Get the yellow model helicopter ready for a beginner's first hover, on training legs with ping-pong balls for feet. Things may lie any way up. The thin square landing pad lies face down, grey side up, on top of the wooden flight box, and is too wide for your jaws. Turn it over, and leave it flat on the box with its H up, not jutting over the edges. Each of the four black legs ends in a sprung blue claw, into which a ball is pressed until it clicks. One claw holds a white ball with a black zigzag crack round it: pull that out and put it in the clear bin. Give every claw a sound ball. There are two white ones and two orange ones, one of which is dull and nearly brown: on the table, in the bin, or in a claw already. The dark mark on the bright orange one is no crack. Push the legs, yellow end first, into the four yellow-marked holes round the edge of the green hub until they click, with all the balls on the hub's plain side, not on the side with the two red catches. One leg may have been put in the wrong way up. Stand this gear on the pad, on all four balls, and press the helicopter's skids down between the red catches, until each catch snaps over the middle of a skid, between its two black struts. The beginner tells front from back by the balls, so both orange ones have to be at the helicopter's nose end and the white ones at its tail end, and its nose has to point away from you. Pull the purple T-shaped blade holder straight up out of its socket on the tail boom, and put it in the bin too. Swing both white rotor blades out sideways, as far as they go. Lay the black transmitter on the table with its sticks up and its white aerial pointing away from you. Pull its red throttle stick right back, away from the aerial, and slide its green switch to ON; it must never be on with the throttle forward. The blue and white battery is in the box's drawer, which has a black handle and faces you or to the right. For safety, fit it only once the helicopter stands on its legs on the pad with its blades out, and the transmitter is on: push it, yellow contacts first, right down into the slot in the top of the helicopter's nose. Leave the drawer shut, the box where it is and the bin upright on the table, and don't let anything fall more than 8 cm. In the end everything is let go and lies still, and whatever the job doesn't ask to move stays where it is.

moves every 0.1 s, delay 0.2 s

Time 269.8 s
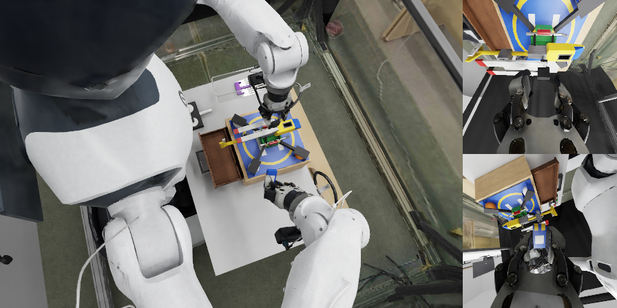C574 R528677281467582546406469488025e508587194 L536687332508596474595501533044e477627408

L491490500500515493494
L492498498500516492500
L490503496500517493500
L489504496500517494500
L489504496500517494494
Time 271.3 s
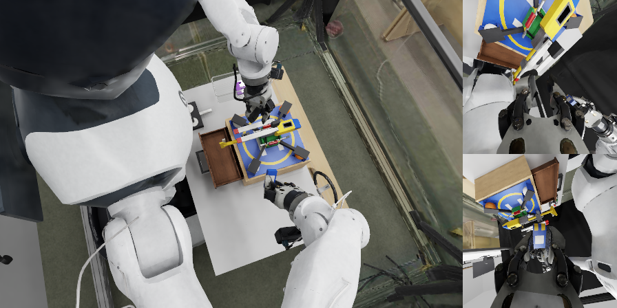C574 R528677281467582546406469488025e508587194 L523686329517592463579465449017e467623417

L490504498501517493500
L489504497501517494500e498486503
L489503497501517494500e499482502
L491502498501516494494
L492502499500513495494
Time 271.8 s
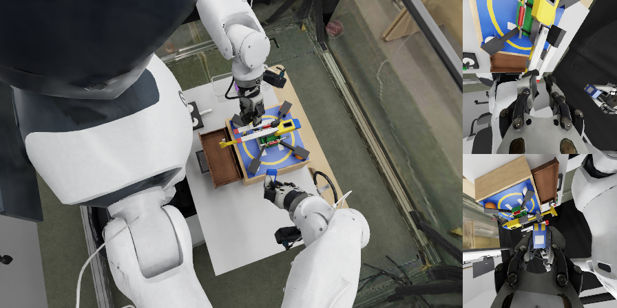C574 R528677281467582546406469488025e508587194 L518688327516590459554457428014e465617419

L493502499500510496500
L493502499501510496494e502478498
L493502498501511495494e504475497
L494502499501512495500
L495501499500507498500
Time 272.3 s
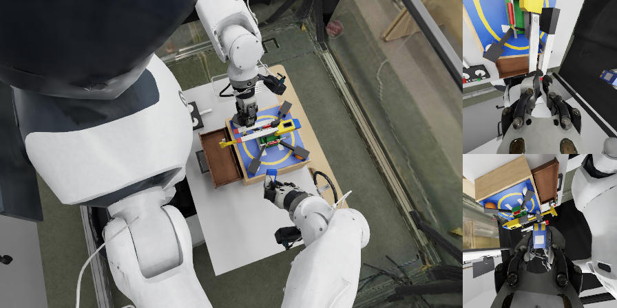C574 R528677281467582546406469488025e508587194 L515689327515588456534453418000e465611419

L498500499
Le502495498
hold
hold
hold
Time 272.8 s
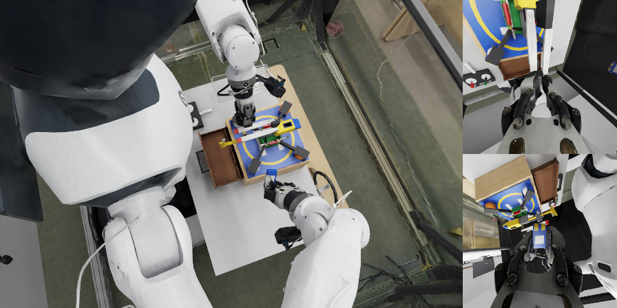C574 R528677281467582546406469488025e508587194 L514690327514588455528453416000e466608418

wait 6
L502513495501501500500
L505524490
L504524491
L502518494
L501512492
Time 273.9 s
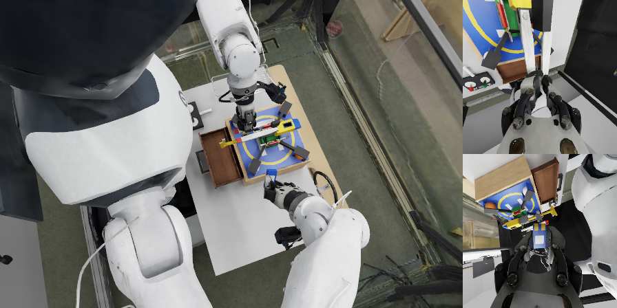C574 R528677281467582546406469488025e508587194 L515696323514589456527453416000e470609416

L499510488499500499500e508503493
L501507482497500499500
L505505479496500499500
L512502475495500499500
L517501473495500499500
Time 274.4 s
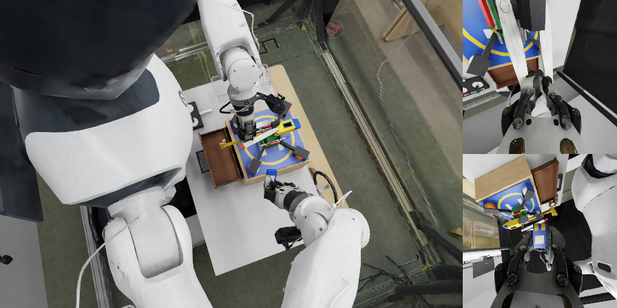C574 R528677281467582546406469488025e508587194 L516700316516587453526450417000e476613411

L522501475495500499500
L524501477495500499500
L528500482495499498500
L530500485495499498500
L528501490496499498500
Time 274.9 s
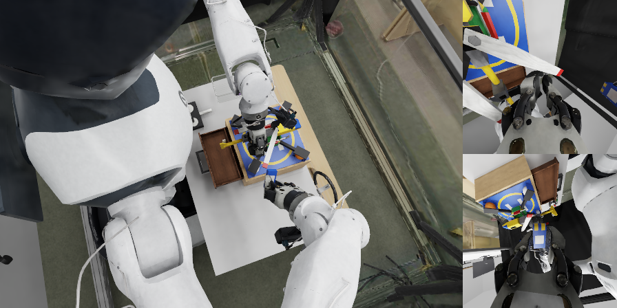C574 R528677281467582546406469488025e508587194 L527700303517581445524442422000e482618404

L525501493496500499500e505511491
L520501496e503511494
L517501498498499499500
L496500503501499500500
L477501509504499501500
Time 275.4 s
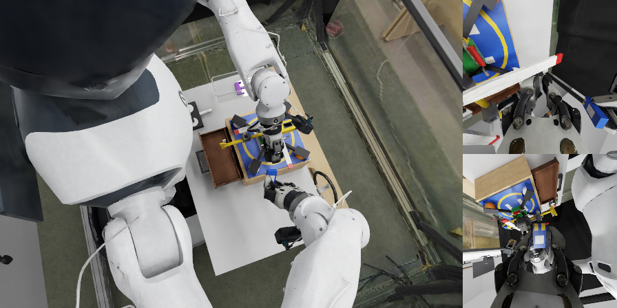C574 R528677281467582546406469488025e508587194 L538700300519578440523437426000e484621401

L471500517505500502500
L473500525506501502500
L479499525505500502500
L479499524505500502500
L477500526506499502500
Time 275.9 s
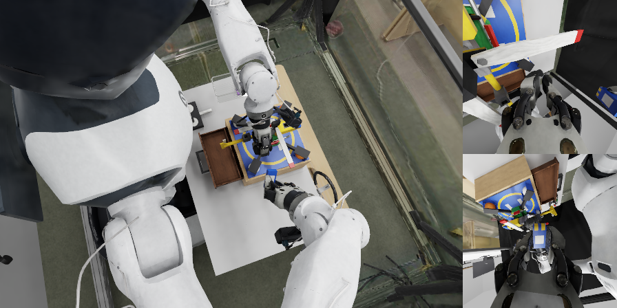C574 R528677281467582546406469488025e508587194 L526700308516583447525444421000e480618406

L479500524506499501500
L479500524505500501500
L477500527506500502500
L481500525505500502500
L486499527504500501500
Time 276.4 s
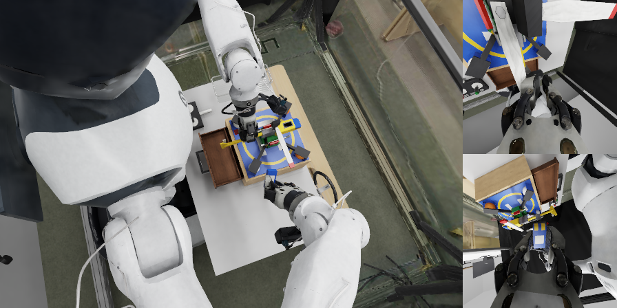C574 R528677281467582546406469488025e508587194 L514700321514589456527454415000e473614414

L489500534505500501500
L494501523503500501500
L500500523503499501500
L502500532503499501500
L507500539504499501500
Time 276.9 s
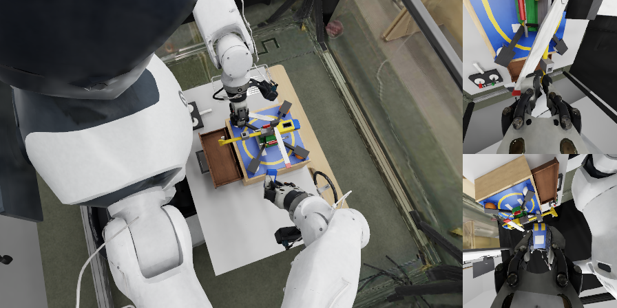C574 R528677281467582546406469488025e508587194 L509700332511591461527459413000e465609419

L511501539504499501500e489484505
L518500535504499500500e495486501
L520500533505499500500
L515500521503499500500
L512500514
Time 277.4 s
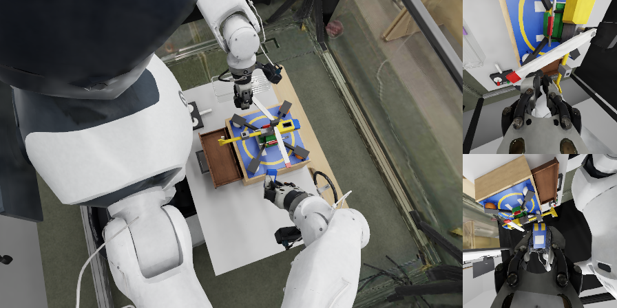C574 R528677281467582546406469488025e508587194 L514700350510594467528466410000e461604421

L512501512502500501500
L515501513
L514500511
L509500508
L501500502
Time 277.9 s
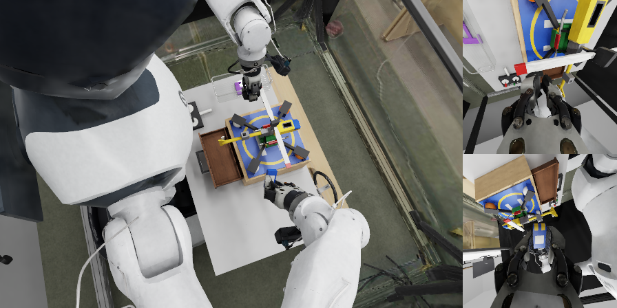C574 R528677281467582546406469488025e508587194 L520700355509595469528468410000e462602420

L496500498
L494500497
L494500497
L495500496
L495500496499499499500
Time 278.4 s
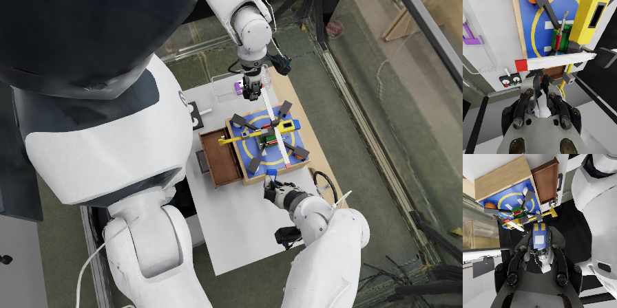C574 R528677281467582546406469488025e508587194 L519700354509595470528468409000e462602420

L496500497
L497500499
hold
hold
hold
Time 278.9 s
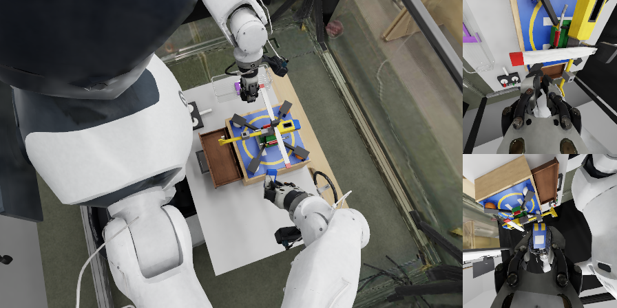C574 R528677281467582546406469488025e509588194 L517700353510594469529467410000e460601421

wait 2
R495497509504500504490 L498486504499501500500
R490494518508499508490 L496472508
R491494518508499508490 L500469510
R489494521509500509490e510517500 L500473500497506495514
R486492526511500512490e513522501 L500474491493512491507
R484491528513499513490 L499475488491513490506
R485491529513499513490 L499477488491512490500
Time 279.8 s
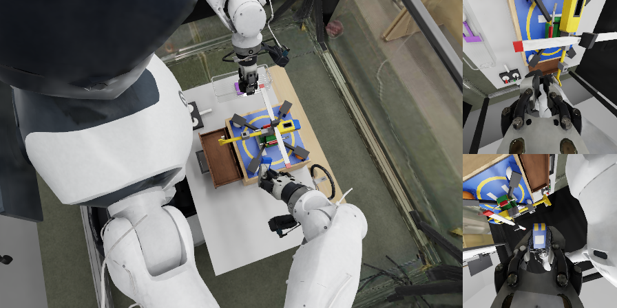C574 R522673292454567559412456481025e513593195 L516687353512592462518460410008e453598424

R485491528512499513490 L499478487492512491505
R485492528512499513490e516524508 L499479487492513491505
R484492528512499513490e515529508 L499478487492513490509e488507505
R484491528513500514490 L499479488492512491507e489508505
R484491528512499514490 L498480487491512491510
